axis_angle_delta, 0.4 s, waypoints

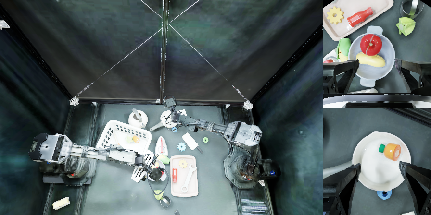R 298 -54 68, 44 21 -87, 41 -91 -1, 60. L -29 53 131, -11 -36 -92, -86 49 -9, 59. Camera -167 15 1137, 45 -1 -89, 1 -100 2

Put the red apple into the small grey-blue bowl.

right position: 0.0 0.0 0.0; rotation: 0.46 -0.71 0.53 0.1
left position: 0.1 7.2 3.1; rotation: -0.70 0.47 0.53 16.4; gripper: 6.0
